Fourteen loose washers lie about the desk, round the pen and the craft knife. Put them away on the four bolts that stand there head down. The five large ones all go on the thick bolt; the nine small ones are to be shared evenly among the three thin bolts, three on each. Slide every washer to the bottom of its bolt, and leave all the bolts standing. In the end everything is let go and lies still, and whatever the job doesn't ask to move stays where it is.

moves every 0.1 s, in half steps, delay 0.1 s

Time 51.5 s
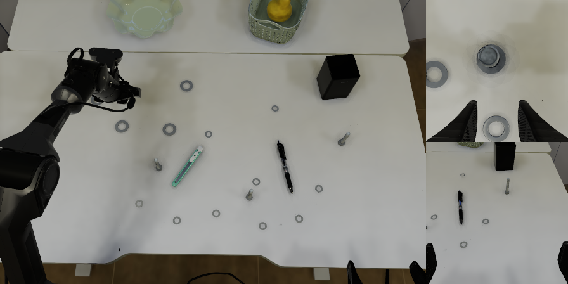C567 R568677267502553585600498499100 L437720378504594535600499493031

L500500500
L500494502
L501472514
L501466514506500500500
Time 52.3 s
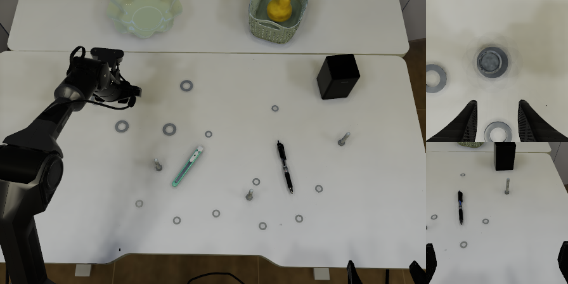C567 R568677267502553585600498499100 L437723378503594533600499493031

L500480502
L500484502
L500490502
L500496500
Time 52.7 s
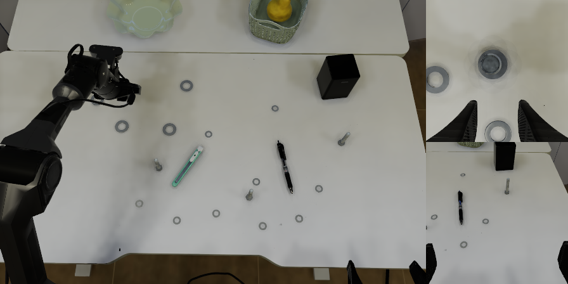C567 R568677267502553585600498499100 L437720378504594535600499493031

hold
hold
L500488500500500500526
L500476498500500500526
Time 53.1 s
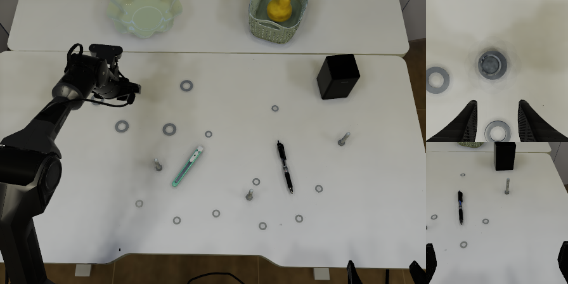C567 R568677267502553585600498499100 L437720378504594535600499493042

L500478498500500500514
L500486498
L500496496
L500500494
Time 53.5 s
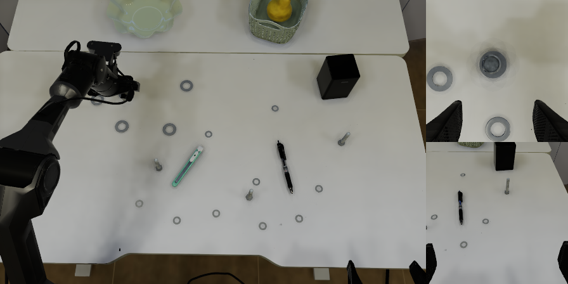C567 R568677267502553585600498499100 L437717378504594535600499493056

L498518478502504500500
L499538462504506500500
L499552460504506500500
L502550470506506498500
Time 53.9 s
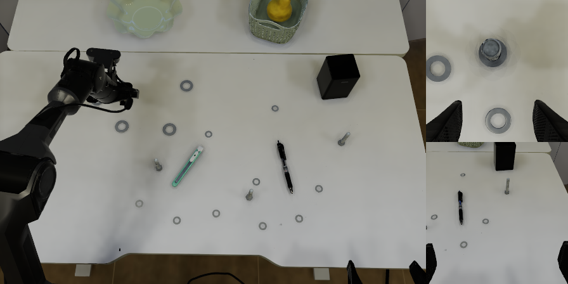C567 R568677267502553585600499499100 L436722371504594534600499492056

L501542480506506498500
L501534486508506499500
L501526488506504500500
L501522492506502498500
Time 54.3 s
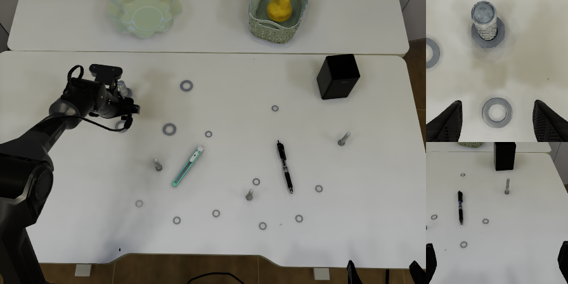C567 R568677267502553585600499499100 L436727368505593536599498489056

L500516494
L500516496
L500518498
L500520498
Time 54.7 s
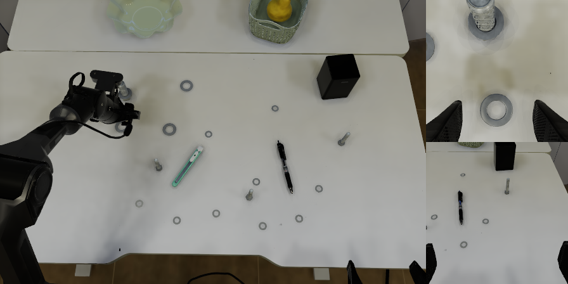C567 R568677267502553585600499499100 L436730367506593537599498489056

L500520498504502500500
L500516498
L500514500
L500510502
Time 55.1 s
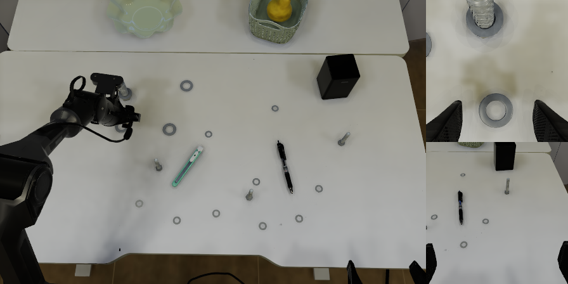C567 R568677267502553585600499499100 L436731367506592538599498488056

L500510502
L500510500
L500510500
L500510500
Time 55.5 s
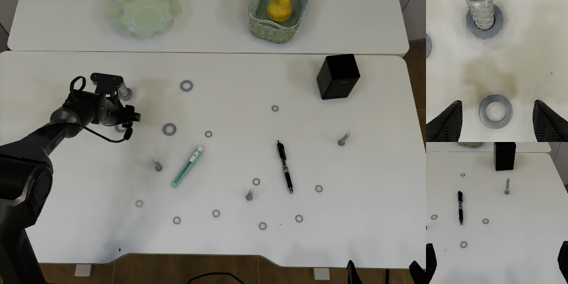C567 R568677267502553585600499499100 L436731367506592539599498488056

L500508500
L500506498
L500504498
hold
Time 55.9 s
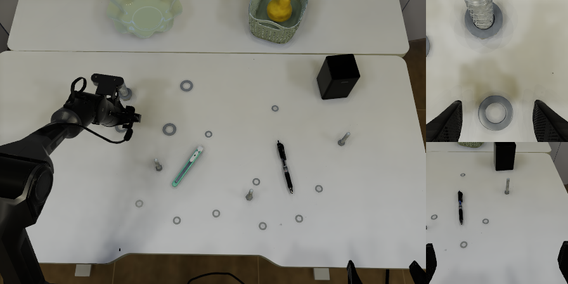C567 R568677267502553585600499499100 L436732367506592538599498488056

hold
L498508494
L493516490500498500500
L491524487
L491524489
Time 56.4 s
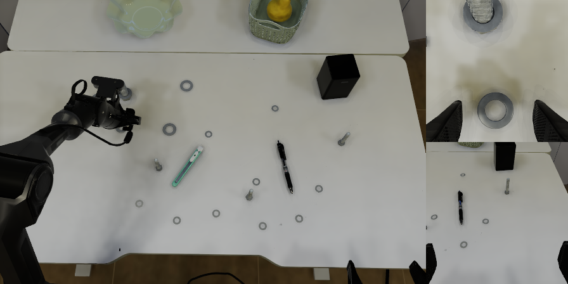C567 R568677267502553585600499499100 L436734365507592538599498488056

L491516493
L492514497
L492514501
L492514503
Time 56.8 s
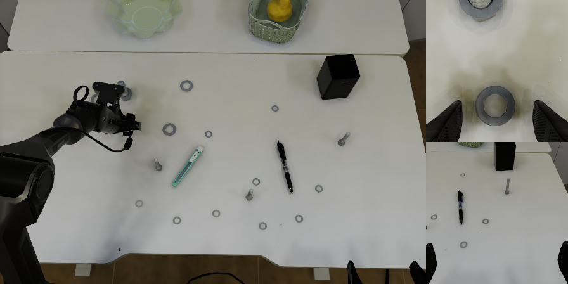C567 R568677267502553585600499499100 L436737364507592538599498487056

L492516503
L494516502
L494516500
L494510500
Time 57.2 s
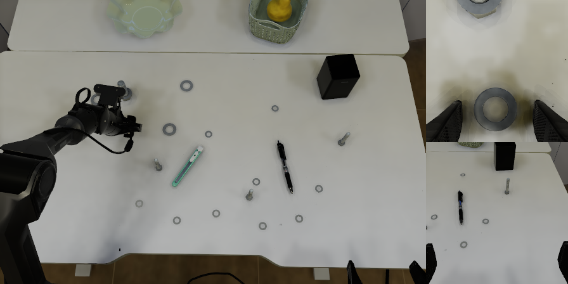C567 R568677267502553585600499499100 L436739364507592539599498487056

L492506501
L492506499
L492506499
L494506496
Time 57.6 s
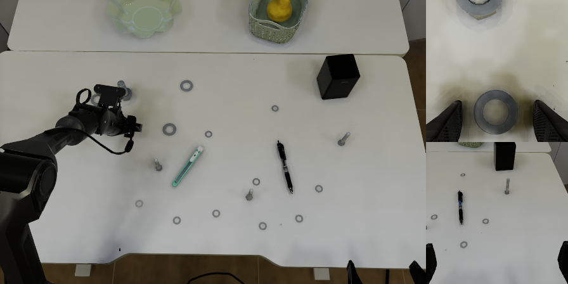C567 R568677267502553585600499499100 L436739365507592539599498487056

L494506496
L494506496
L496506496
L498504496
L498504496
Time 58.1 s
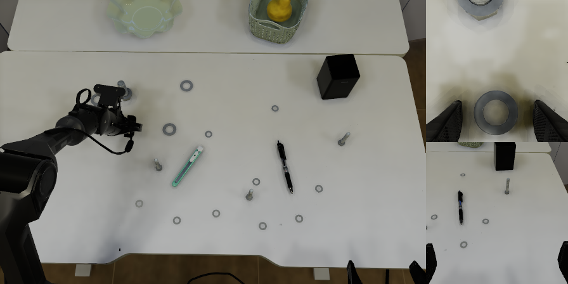C567 R568677267502553585600499499100 L436739365507592540599498488056

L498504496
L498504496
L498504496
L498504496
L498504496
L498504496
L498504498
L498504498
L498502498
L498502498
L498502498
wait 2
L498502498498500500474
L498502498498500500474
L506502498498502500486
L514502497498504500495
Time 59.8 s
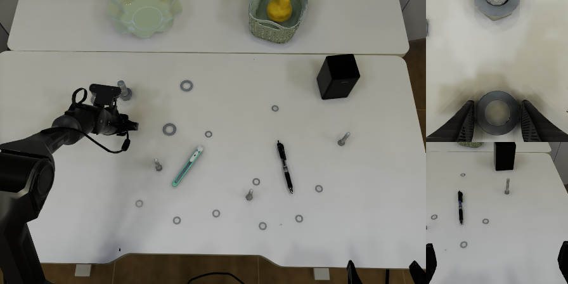C567 R568677267502553585600499499100 L433739365506592540599499489036

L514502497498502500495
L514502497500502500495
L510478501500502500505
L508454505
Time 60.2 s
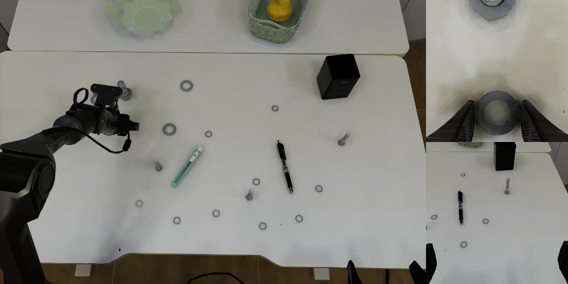C567 R568677267502553585600499499100 L434739365506592539599499489036

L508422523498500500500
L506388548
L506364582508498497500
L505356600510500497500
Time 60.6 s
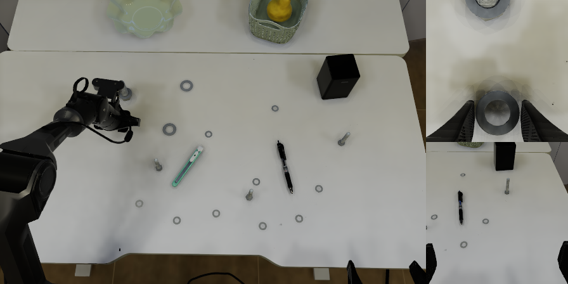C567 R568677267502553585600499499100 L435731368504595532599499489036

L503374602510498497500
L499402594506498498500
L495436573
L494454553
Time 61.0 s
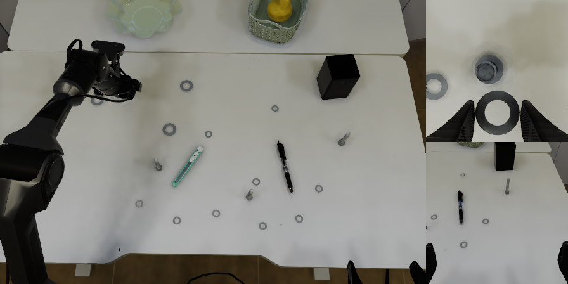C567 R568677267502553585600499499100 L438719382505595532599498489036

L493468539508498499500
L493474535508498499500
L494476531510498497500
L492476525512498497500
